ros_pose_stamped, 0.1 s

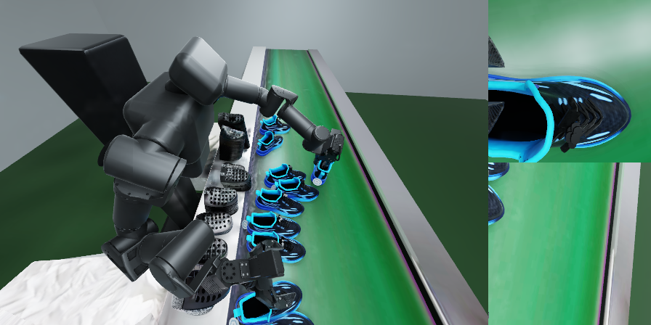R 370 -328 209, 77 23 -59, 26 -96 -4, 108. L 601 245 80, 10 35 -93, 96 -29 0, 33. Camera 242 -412 782, -9 65 -75, 99 13 0
right_pose: {position: {x: 0.3705, y: -0.3281, z: 0.2088}, orientation: {x: -0.885, y: -0.110, z: -0.446, w: 0.075}}
right_gripper: {position: 0.1080}
left_pose: {position: {x: 0.6014, y: 0.2453, z: 0.0802}, orientation: {x: -0.789, y: -0.585, z: -0.149, w: 0.113}}
left_gripper: {position: 0.0328}

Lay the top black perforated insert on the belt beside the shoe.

left_pose: {position: {x: 0.5973, y: 0.2276, z: 0.1272}, orientation: {x: -0.790, y: -0.585, z: -0.148, w: 0.111}}
left_gripper: {position: 0.0335}
